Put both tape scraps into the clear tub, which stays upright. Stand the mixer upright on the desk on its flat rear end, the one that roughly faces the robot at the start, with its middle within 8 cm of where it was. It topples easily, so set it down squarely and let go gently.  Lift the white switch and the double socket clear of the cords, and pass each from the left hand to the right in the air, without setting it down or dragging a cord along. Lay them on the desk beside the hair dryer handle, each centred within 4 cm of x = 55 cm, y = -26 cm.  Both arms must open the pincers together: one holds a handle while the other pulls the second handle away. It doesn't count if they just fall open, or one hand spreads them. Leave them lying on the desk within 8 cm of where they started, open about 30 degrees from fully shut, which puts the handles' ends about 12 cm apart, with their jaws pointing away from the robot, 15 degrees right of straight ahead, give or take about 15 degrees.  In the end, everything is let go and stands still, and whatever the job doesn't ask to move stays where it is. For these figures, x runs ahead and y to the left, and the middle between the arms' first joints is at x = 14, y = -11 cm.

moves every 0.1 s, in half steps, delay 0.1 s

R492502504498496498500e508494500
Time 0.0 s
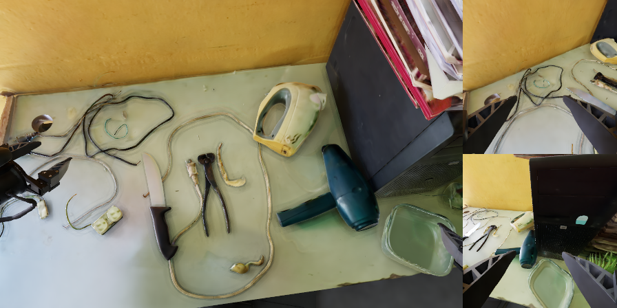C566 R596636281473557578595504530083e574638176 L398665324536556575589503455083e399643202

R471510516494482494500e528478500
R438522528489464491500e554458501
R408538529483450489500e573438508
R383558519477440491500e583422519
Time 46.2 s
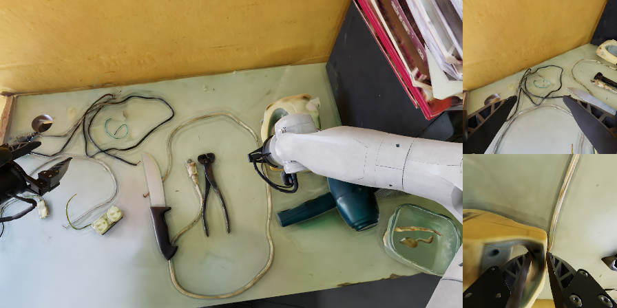C566 R524694338491594533403500474024e584591277 L398665324536556575589503455083e399643202

R499494478502482500490
R498496474502478500490
R497494478500482500490
R497494482500484500490
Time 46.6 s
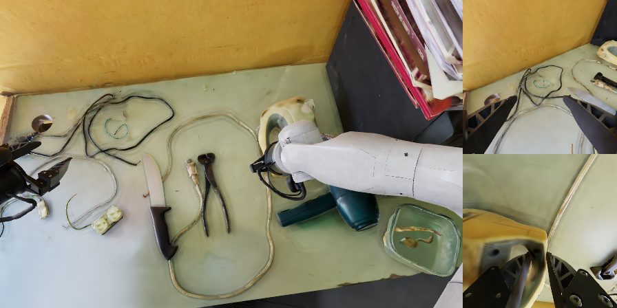C566 R524694333487594531408500462024e586590275 L398665324536556575589503455083e399643202

R498494492502490500522
R500494500502498500522
R502496504502500500518
R502496504
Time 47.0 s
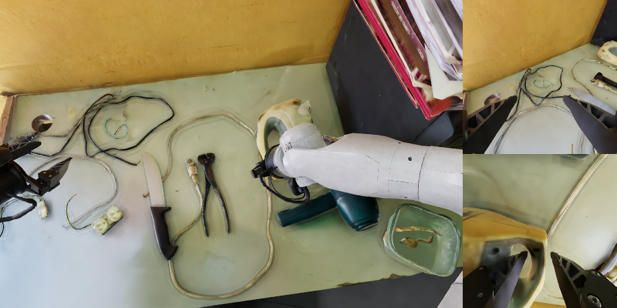C566 R523694331486594531410500457044e587589274 L398665324536556575589503455083e399643202

R502496504
R502498502
hold
R502488498
R504476494
R504472492
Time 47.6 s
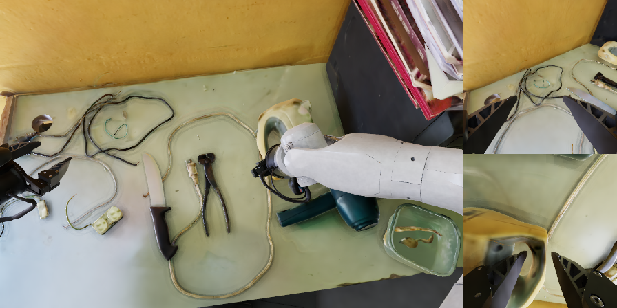C566 R523692331486594531410501457045e588588273 L398665324536556575589503455083e399643202

R504470492
R504470492
R504470492
R502480494
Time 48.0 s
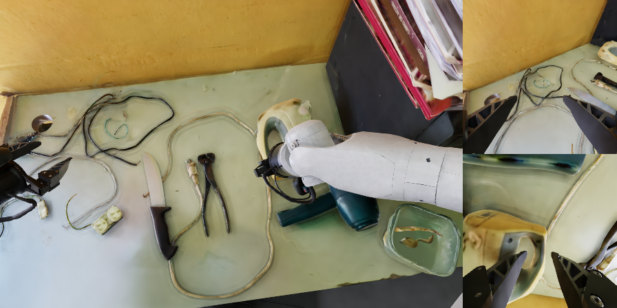C566 R524686329486594531410501457045e590585271 L398665324536556575589503455083e399643202

R502480494500500500520
R504476492500500500520
R504472494500500502511
R504472492
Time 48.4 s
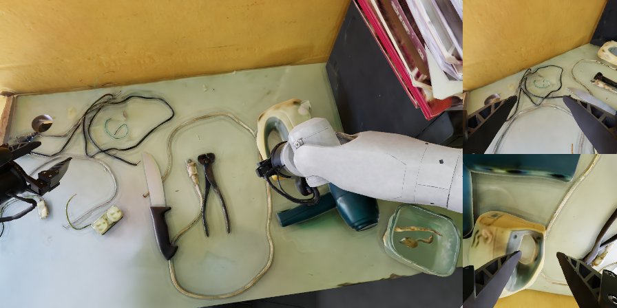C566 R525682327486594531410500457064e592583269 L398665324536556575589503455083e399643202

R502470492
R502470492
R502480496
R500492498
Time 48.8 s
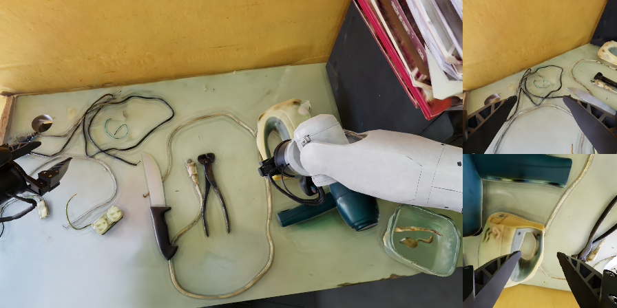C566 R526676326485594531410500457065e594581266 L398665324536556575589503455083e399643202

hold
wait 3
R491494519504508502500e491500511
R470482564510526507500e470504534
R446472605515546513500e445510557
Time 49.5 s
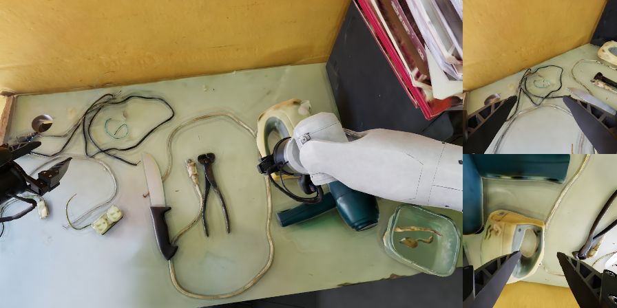C566 R524675329486593534407499462065e593581268 L398665324536556575589503455083e399643202

R434470610513556515500e430518564
R437476584507554516500e431520556
R455488547503538512500e452516537
R481500517500516504500e479508515
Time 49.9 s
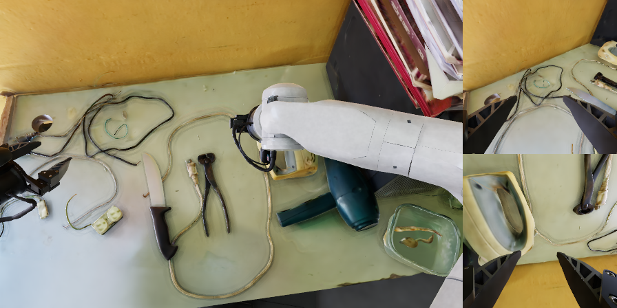C566 R513669348491589545400491498065e581583278 L398665324536556575589503455083e399643202

R496504502
hold
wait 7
R505500510500508502500e496502502
R518496531500528502500e483502511
